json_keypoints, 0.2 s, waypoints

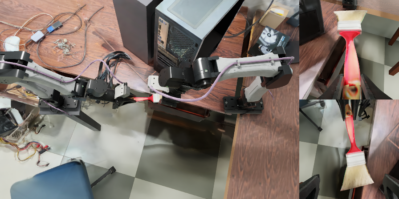R -24 -47 238, 5 47 -88, 100 -8 2, 74. L -16 78 134, -1 -91 -40, -99 -4 12, 19. Camera -287 -6 979, 30 1 -95, 1 -100 -1
{"right": {"points": [-30.8, -103.8, 343.7, -71.3, -43.6, 237.1, 22.4, -51.1, 238.8]}, "left": {"points": [-13.9, 187.9, 182.7, -35.0, 77.5, 136.4, 3.7, 78.9, 131.8]}}

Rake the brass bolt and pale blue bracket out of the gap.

{"right": {"points": [-43.0, -133.1, 337.4, -58.0, -55.2, 235.6, 31.4, -87.4, 242.3]}, "left": {"points": [-7.3, 204.5, 188.3, -12.4, 89.0, 154.6, 5.6, 92.2, 146.7]}}
